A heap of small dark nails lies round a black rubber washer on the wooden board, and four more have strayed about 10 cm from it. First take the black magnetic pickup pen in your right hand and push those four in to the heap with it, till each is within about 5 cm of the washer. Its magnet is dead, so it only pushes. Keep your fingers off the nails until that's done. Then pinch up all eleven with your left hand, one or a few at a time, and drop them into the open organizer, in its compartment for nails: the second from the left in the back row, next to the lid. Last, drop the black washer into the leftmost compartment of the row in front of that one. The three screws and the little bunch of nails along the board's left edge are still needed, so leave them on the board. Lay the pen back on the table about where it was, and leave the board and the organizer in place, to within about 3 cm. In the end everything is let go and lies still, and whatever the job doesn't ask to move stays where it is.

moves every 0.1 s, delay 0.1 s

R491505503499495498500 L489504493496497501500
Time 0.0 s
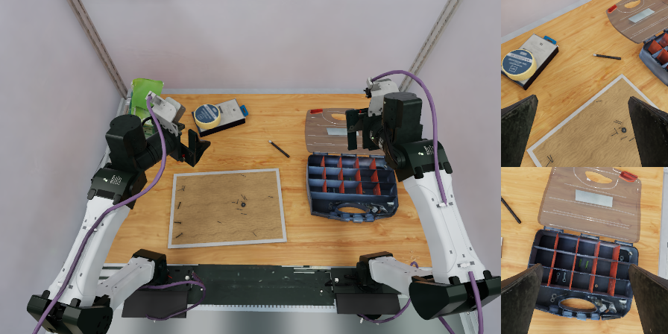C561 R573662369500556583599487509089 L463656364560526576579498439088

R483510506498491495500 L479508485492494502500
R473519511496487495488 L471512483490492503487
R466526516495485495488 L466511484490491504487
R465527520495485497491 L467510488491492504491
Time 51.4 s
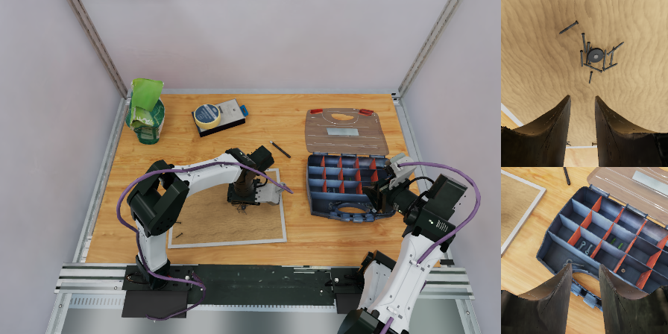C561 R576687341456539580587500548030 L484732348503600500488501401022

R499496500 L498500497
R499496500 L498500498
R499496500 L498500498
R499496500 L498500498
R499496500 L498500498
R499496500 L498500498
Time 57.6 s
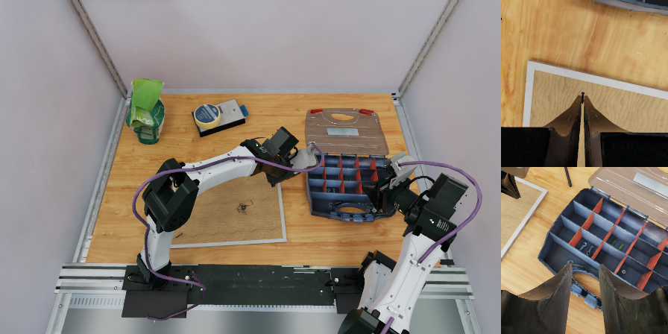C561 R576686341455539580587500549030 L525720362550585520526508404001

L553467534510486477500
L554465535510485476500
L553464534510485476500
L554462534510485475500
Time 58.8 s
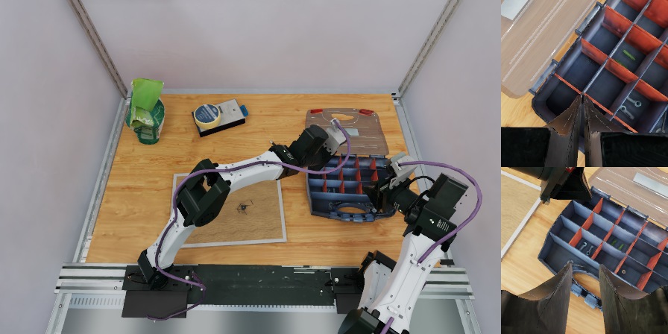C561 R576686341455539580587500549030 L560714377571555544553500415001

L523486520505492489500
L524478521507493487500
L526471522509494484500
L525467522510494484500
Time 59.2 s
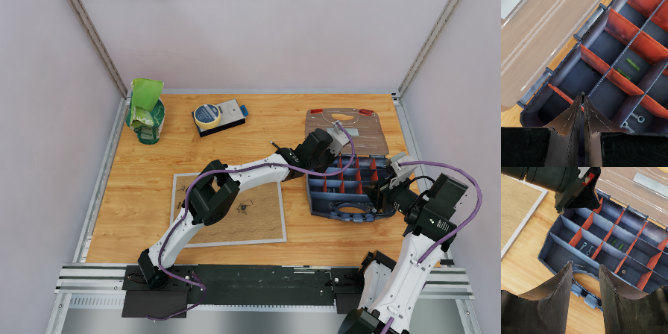C561 R576686341455539580587500549030 L564719379570554546556499417001

L520469518509496486500
L516471514508497489500
L513474511507498491500
L512476509506499492500
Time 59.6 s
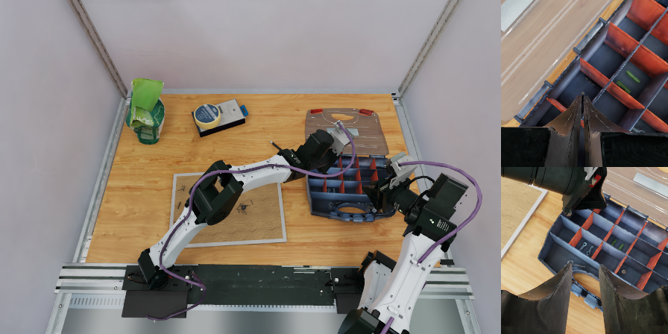C561 R576686341455539580587500549030 L567720381572551548556499417001

L511479507506500493500
L511480508506500493500
L510480508506500493500
L510480508506500493500
L510480508506499493500
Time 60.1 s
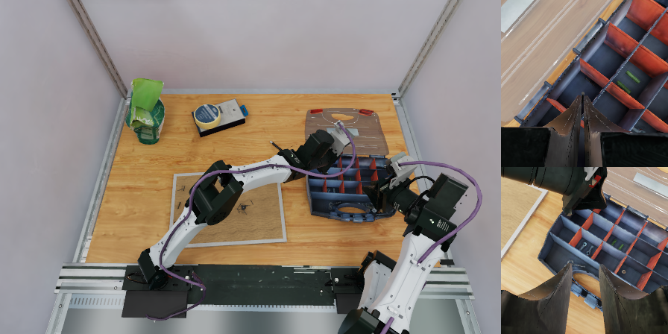C561 R576686341455539580587500549030 L567720381572550548556499417001

L510480508506499493500
L510480508505499492500
L510480508505499492500
L510480508505499492500
L510480508505499493500
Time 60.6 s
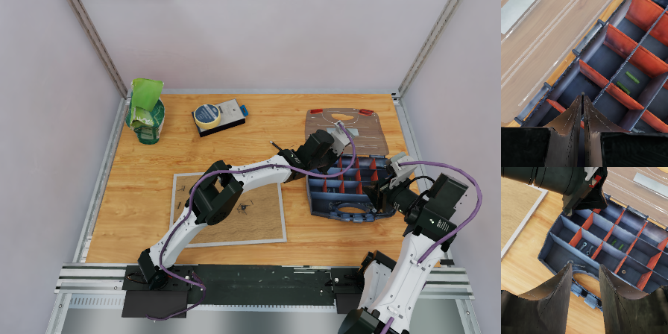C561 R576686341455539580587500549030 L567719381572550548555499417001

L509481508505499493500
L509482507505499493500
L508483507504499494500
L507484507504499494500
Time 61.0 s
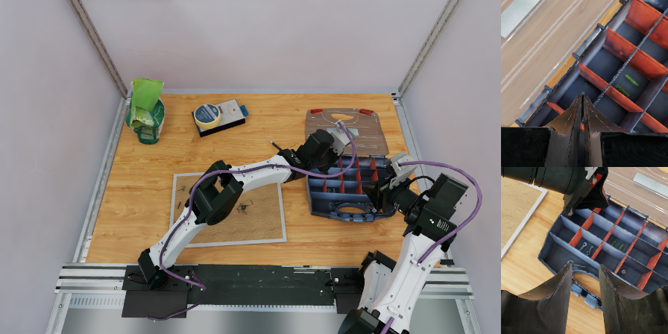C561 R576686341455539580587500549030 L568718381573549548555499417001

L507485506504499495500
L507485506504499495500
L507485506504499495500
L507485506504499495500
L507485506504499495500
L506486506504499495500
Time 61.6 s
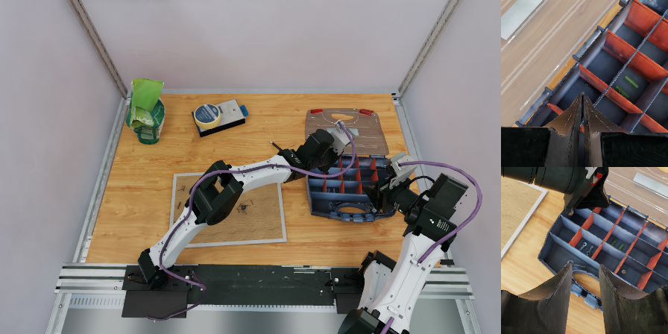C561 R576686341455539580587500549030 L568718382573548548555499417001

L505487505503499496500
L504490504502499497500
L502492504
L502493503
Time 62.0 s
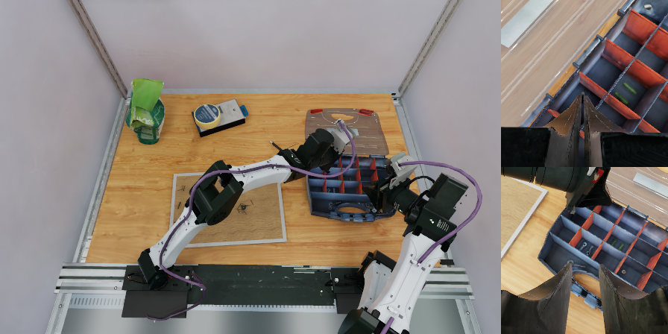C561 R576686341455539580587500549030 L569716382575545549555499417001

L502493503
L502493503
L502493503
L502493503501499498518
L502494503501499499518
L501496502501499499514
L500498501
hold
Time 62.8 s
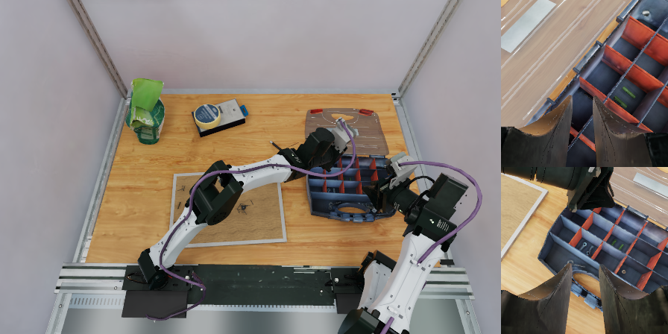C561 R576686341455539580587500549030 L570715383575543550555499417019

hold
hold
L488500497495495504500
L477500494491491507500
L465498489486486509500
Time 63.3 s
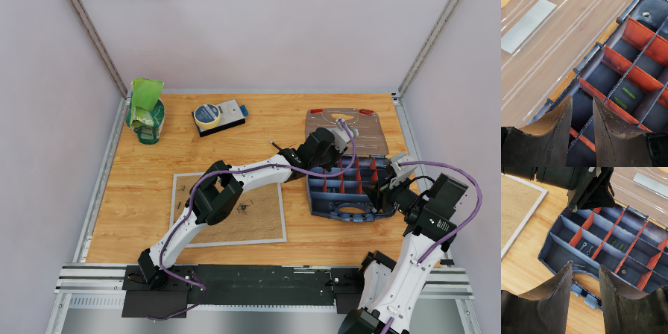C561 R576686341455539580587500549030 L569715383575544550556499417019

L456492484484483509500
L449482480482480508500
L445476479482478507500
L442478484482477506500
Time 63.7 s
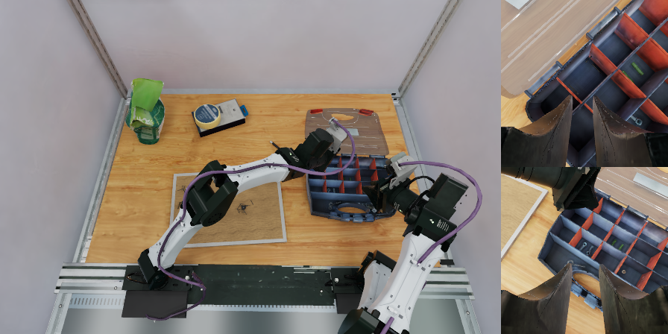C561 R576686341455539580587500549030 L560716379564557553567494426019

L437487488482476508500
L447498492485481508500
L447504487484481509500
L444505485482480510500
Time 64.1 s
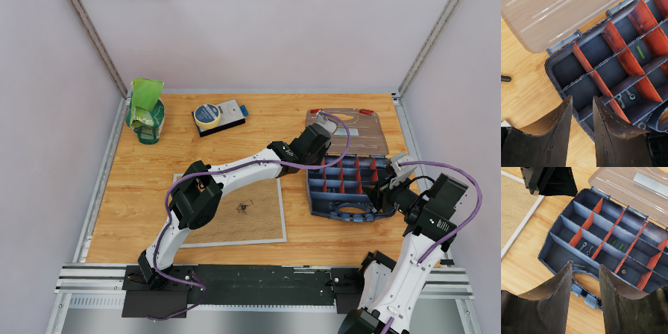C561 R576686341455539580587500549030 L551710376553565555578488439019

L437504481480477510500
L435499479480476510500
L435498476479476509500
L436501474478476509500
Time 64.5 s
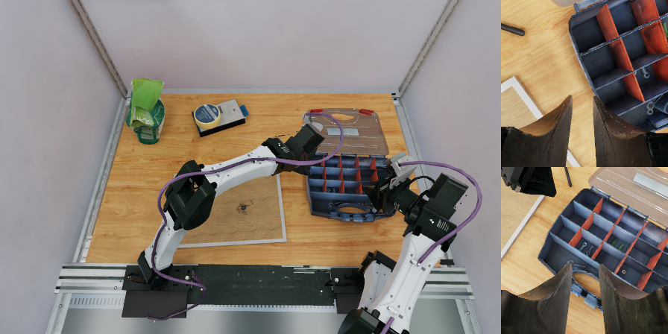C561 R576686341455539580587500549030 L540712371540576551588485454019

L436508471477477510500
L436512469476477510500
L436515468475477511500
L438514468476477510500
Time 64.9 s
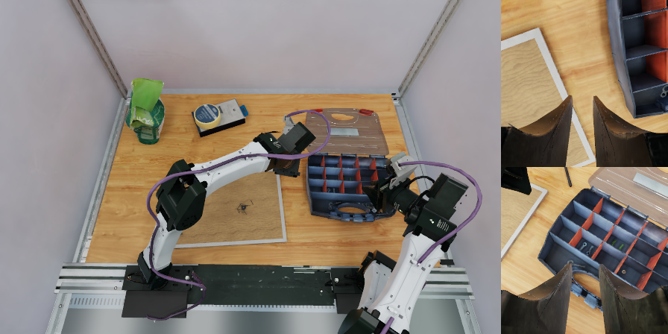C561 R576686341455539580587500549030 L527714366526587543595484475019

L439513468476477510500
L439512466476477510500
L440511466476477510500
L440510465476476510500
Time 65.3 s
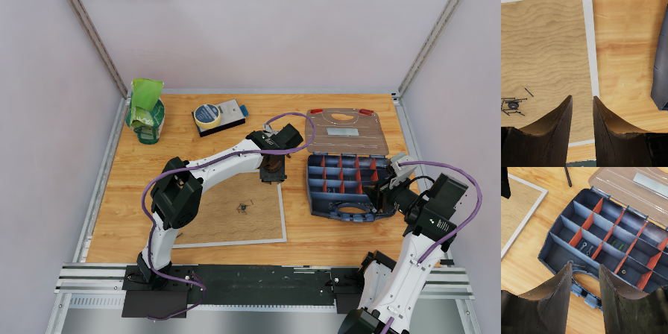C561 R576686341455539580587500549030 L514720361512595529599488496019

L441511465476477510500
L444510464476477511500
L456505470481483509500
L467508476485486507500
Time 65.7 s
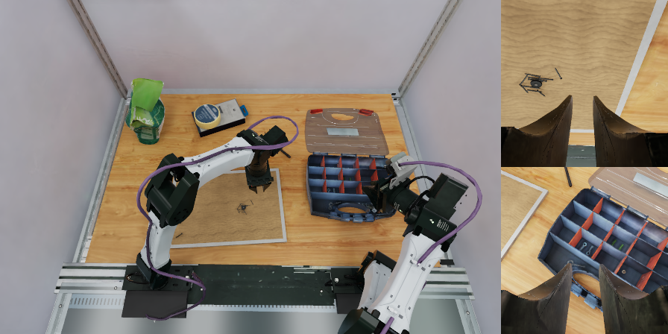C561 R576686341455539580587500549030 L503725356502599514598495517019

L476513480488489505500
L479517483489490505500
L482518487490491505500
L484517490491492504500
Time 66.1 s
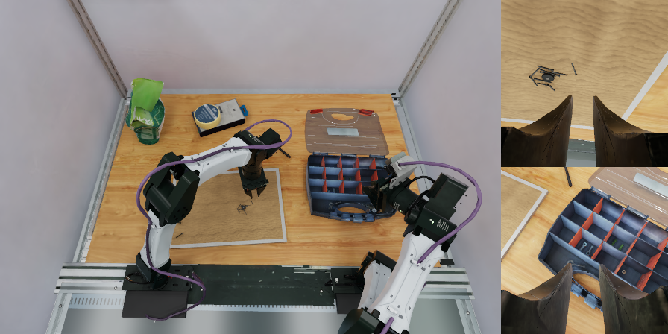C561 R576686341455539580587500549030 L499728353500600507597499525019

L484519490491493505500
L486516488492496504500
L489512488493498504500
L491508487494501503500
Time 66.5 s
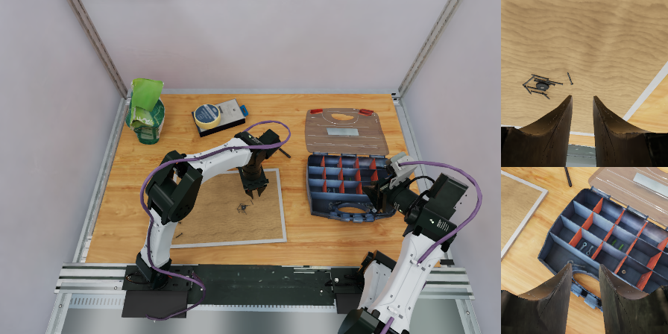C561 R576686341455539580587500549030 L500731354501600507596497527019

L493507487495502503500
L492507486495502503500
L490507486495502504500
L487507485494501505500
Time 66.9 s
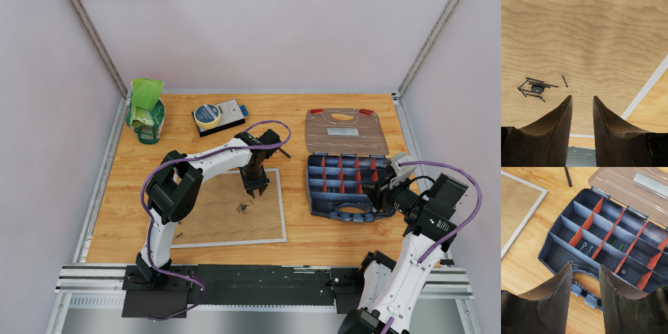C561 R576686341455539580587500549030 L501731355503600508596495527019

L486507483493501506500
L485507483493501506500
L485507483493501506500
L485507483493501506500
L485507483493501506500
L485507483493501506500
L485507483493501506500
L485507483493501506500
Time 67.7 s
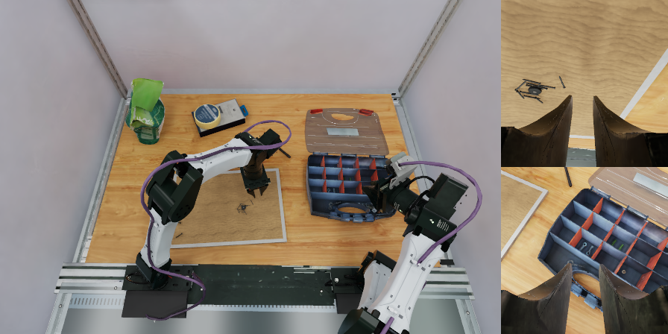C561 R576686341455539580587500549030 L501731355503600508596495526019

L486506485493500505500
L489504488495500504500
L492502491496500503500
L494501494497500502500
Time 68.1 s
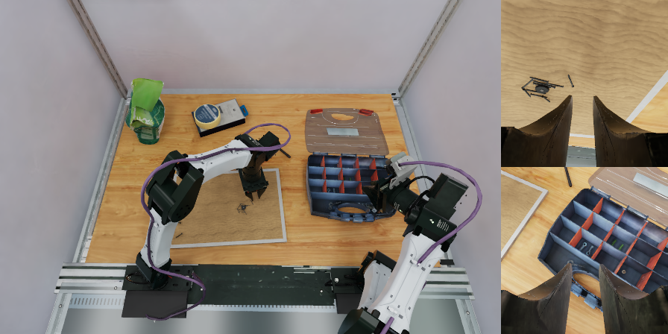C561 R576686341455539580587500549030 L500733353501600505597498526019

L495500495497500502500
L495500495497500502500
L495500495497500502500
L495500495498500502500
L495500496
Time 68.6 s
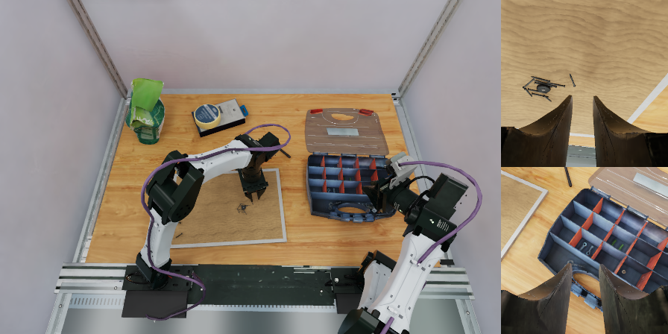C561 R576686341455539580587500549030 L499733353501600505597498526019

L495500496
L495500496
L495500496
L495500496
L495500496
L496499497
L497499498
L499499499
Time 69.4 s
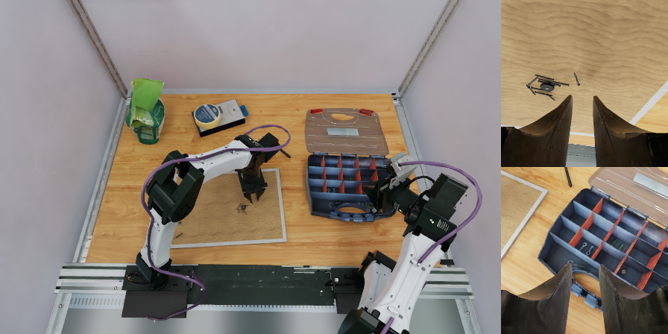C561 R576686341455539580587500549030 L498733352499600503597500526019

hold
hold
L499499509501502499500
L498499519502504498500
L499502521502507498504
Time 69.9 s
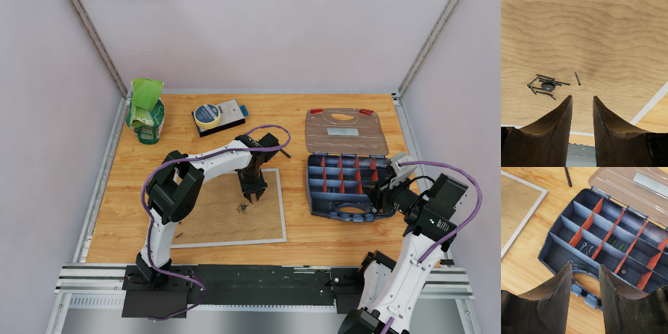C561 R576686341455539580587500549030 L498733352499600503597500524019

L501504521502510498500
L503504513502509498500
L505502505502507498500
L507501501502505498500
